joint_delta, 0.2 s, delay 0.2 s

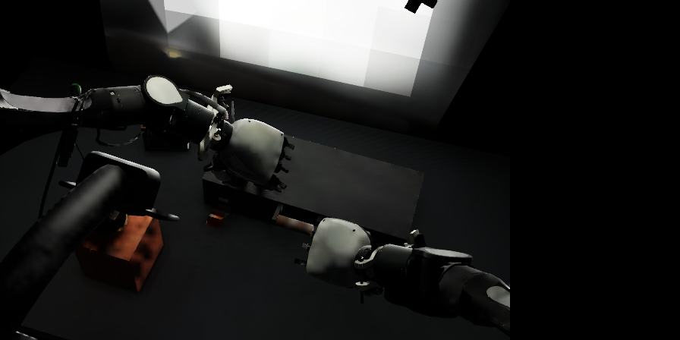R joints -41 -48 55 -69 31 -46, 383 -188 58, -12 3 -99, 30 95 -1, 8, tips -48 -88 63, -48 -53 67, -30 -74 2, -42 -74 -12, -52 -71 -29. L joints 29 -82 95 107 -40 -1, 493 14 81, 9 3 -100, 12 -99 -2, 8, tips 12 -86 74, 12 -51 75, 18 -73 14, 36 -72 5, 55 -70 -2. Camera -148 -204 938, 60 20 -77, 31 -95 0

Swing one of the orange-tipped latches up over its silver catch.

R431492560560615415497t500500500i500500500 L507497504507497497498t500500500i500500500
